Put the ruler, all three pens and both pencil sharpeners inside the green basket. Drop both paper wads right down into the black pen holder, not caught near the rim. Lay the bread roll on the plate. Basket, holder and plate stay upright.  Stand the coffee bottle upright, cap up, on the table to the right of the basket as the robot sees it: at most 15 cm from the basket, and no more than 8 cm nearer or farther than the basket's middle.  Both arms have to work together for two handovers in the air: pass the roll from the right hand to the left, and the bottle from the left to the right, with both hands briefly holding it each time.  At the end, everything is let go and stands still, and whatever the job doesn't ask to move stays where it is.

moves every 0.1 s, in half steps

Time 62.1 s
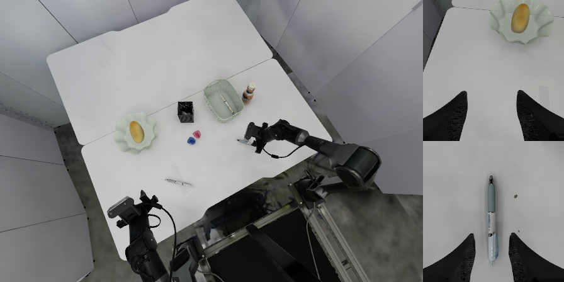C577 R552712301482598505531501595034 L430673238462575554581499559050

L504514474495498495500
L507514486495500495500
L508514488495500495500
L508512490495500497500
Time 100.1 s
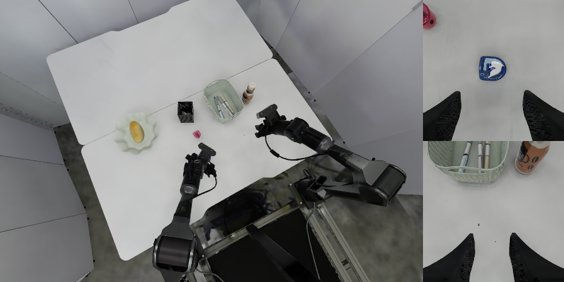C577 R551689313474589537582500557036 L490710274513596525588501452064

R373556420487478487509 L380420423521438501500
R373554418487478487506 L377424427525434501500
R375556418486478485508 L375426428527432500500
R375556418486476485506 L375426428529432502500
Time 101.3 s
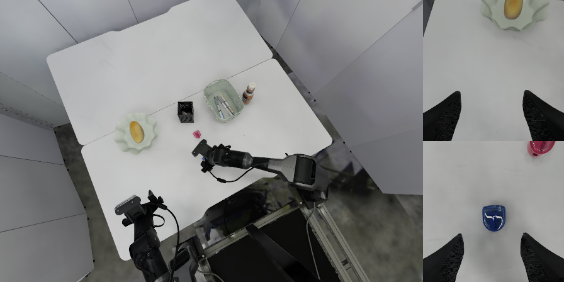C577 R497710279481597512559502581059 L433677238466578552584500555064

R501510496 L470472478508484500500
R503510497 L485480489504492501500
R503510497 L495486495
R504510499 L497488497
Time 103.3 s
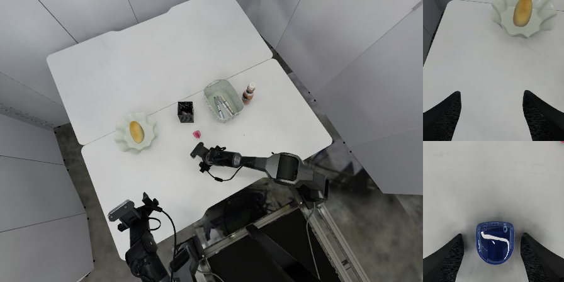C577 R495727281484598510557501582059 L431675236463577552581499559064

R490506509
R494506508501500504460
R495506507500500502460
R497506505500500502460
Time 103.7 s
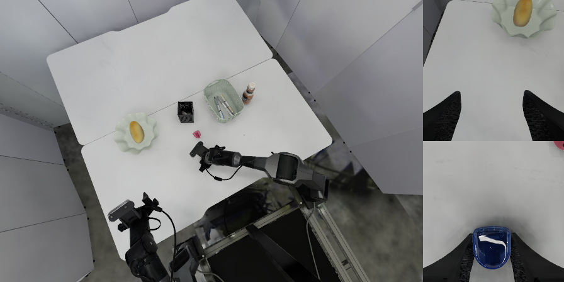C577 R494727281482598511557501582035 L431675236463577552581499559064

R498506502500500502465
R500506502500500500465
R500506502500500500465
R504484501
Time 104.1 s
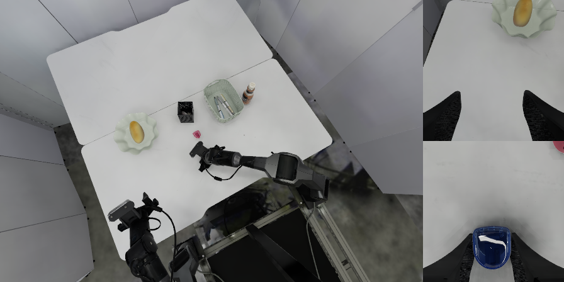C577 R493727281482598511557501582035 L431675236463577552581499559064

R504462501
R504436501
R504410501
R500422500
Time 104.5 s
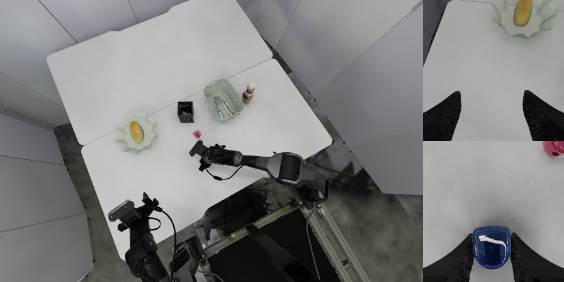C577 R494721282483598511557501582035 L431675236463577552581499559064

R500446500
R502470500
R502480500
R502480500
R502480500
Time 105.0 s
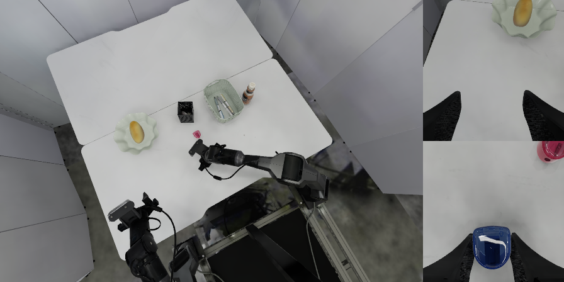C577 R494718282483598511557501582035 L431675236463577552581499559064

R500480500
R500486500
R498492500
hold
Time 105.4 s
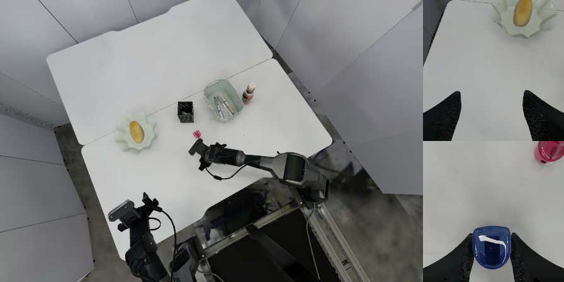C577 R494716282482598511557501582035 L431675236463577552581499559064

hold
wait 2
R500480502
R503458503
R507448529505494503490
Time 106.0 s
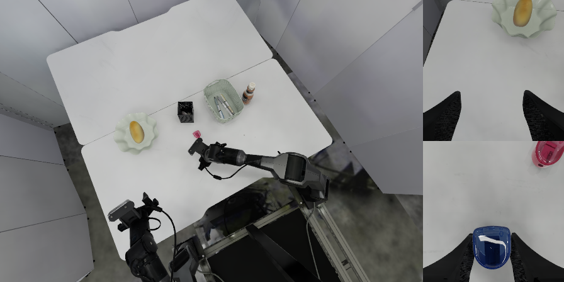C577 R494712282482598511556501583035 L431675236463577552581499559064

R513446557507488505490
R520454598514480507490
R524462626517474511490
R528464641519470512490
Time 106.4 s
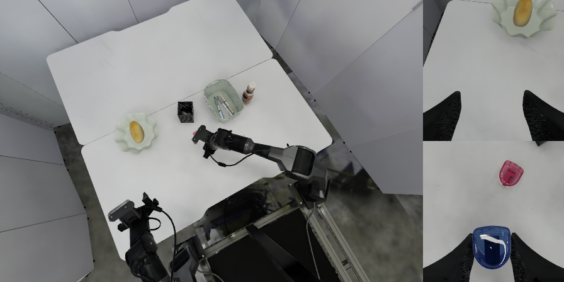C577 R498704298477596515547498588035 L431675236463577552581499559064

R525464646520468514490
R523464647522468514490
R521460645522468516490
R519468645522466514490
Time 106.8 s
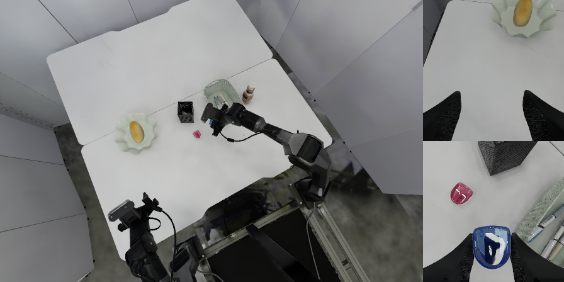C577 R503697323467592519532492594035 L431675236463577552581499559064

R521480645519466512490
R520510635514468509490
R524534624509470504490
R516576591500476498490
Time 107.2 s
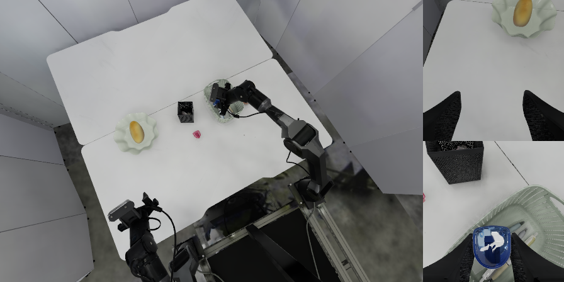C577 R507698346458588520516485598035 L431675236463577552581499559064

R512606561492482494490
R504616528490490490490
R497612507490494490490
R495588497493498495490
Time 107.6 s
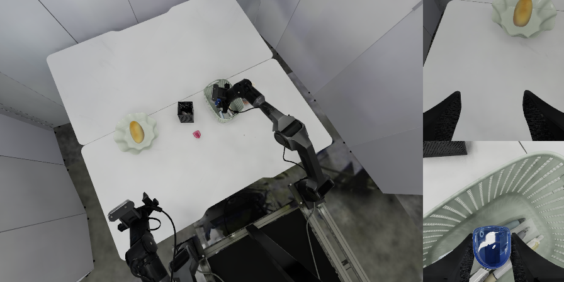C577 R509715352461591513510490599035 L431675236463577552581499559064

R493566497
R492538500
R494524499
R495518497500500500516
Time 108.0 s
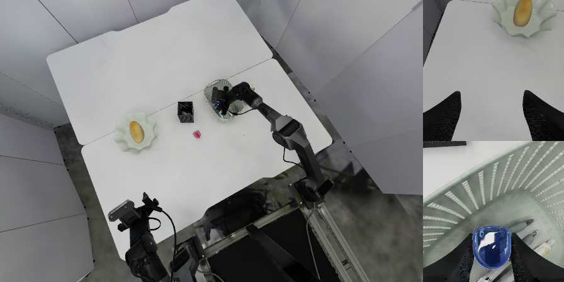C577 R508720352461591513510490599036 L431675236463577552581499559064

R495516497500500500516
R497516497498500500512
R497516497
R497514497
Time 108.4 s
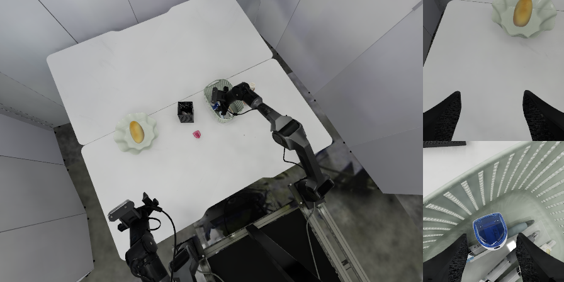C577 R508721352461591513510490599049 L431675236463577552581499559064

R499510496
R500506498
hold
hold
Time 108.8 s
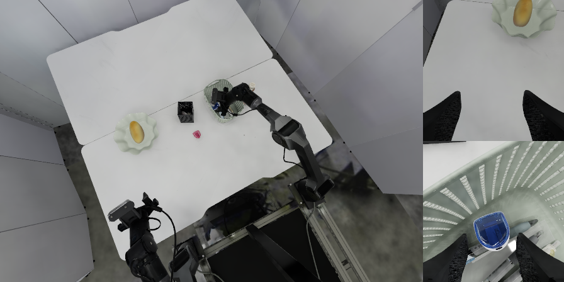C577 R508722352461591512510491599049 L431675236463577552581499559064

hold
R500474500502500502500
R500452498505500503500
R499410496510500506500
R497374497512502509500
R489376480509512510500
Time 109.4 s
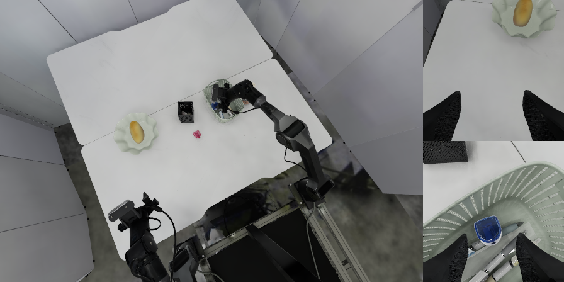C577 R507709352457589517511487598049 L431675236463577552581499559064

R483394461504522509500
R470440431495538503500
R457474411492552502500
R448506397486562501507
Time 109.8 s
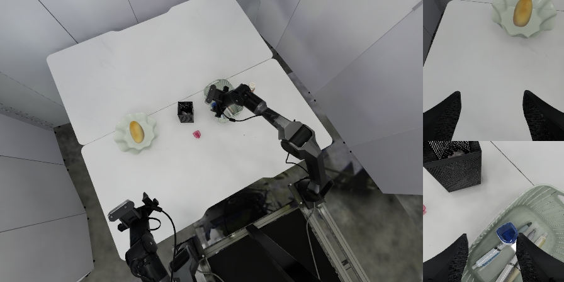C577 R502700340460589523532490594051 L431675236463577552581499559064

R445524392484568502507
R445536392482572500506
R445540392482574500500
R453542400483570498500
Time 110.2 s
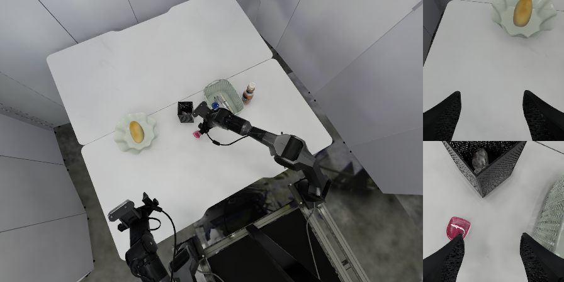C577 R491706321470591528565498576058 L431675236463577552581499559064

R456542407483566496500
R470530433489552496500
R481518453493538497500
R493504479498522498500
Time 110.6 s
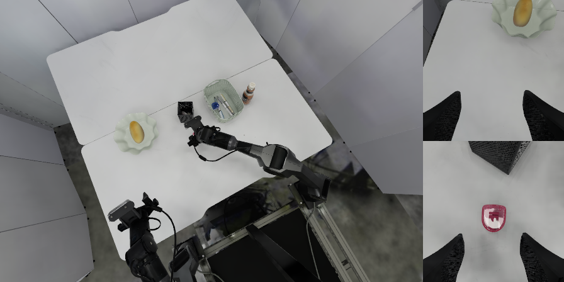C577 R484712307479594527583502556058 L431675236463577552581499559064

R502496500502512498500
R506492509503506497500
R507492511
R507494511
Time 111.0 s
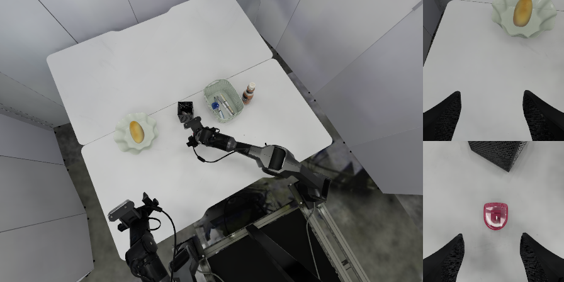C577 R484712307480594528584502554058 L431675236463577552581499559064

R506494509
R506494507
R503496505
hold
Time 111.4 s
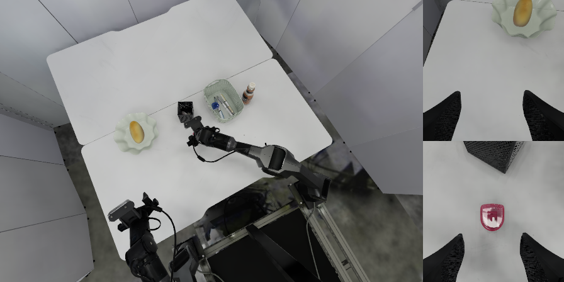C577 R485712308482594529585500553058 L431675236463577552581499559064

hold
hold
hold
R495518507
R491534512
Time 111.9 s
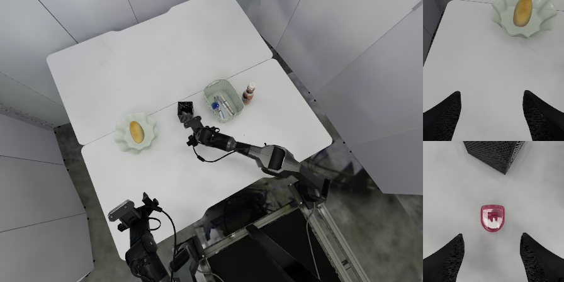C577 R484713308482594529585500553058 L431675236463577552581499559064

R486554522502500502500
R482568529
R480562529505500505500
R481550527503500505500
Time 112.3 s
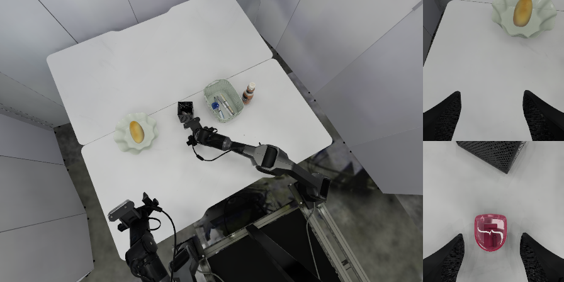C577 R483724312483594530585499553058 L431675236463577552581499559064

R484534520
R485524516
R488512511
R493508506
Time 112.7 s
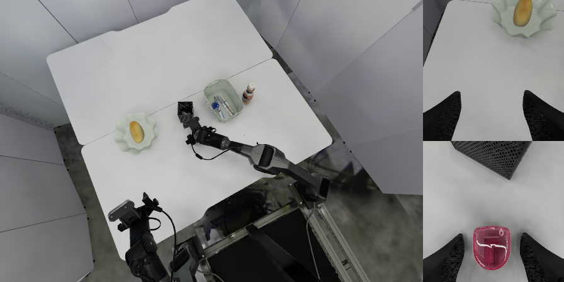C577 R481727314481593531585500552058 L431675236463577552581499559064

R497508503500500500460
R498510502500500500460
R500510502500500500460
R502510502500498498465
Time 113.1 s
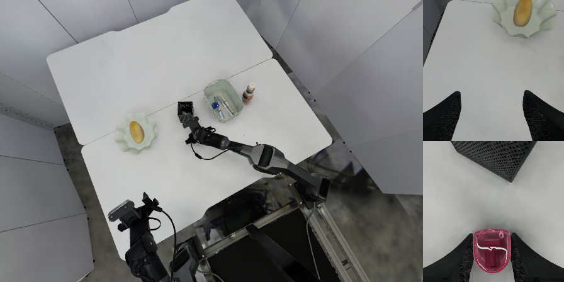C577 R480727314480593531585500552035 L431675236463577552581499559064

R502508502500498498465
R502508502500500500465
R502486502
R502464502503500503490
R504438499504500507490
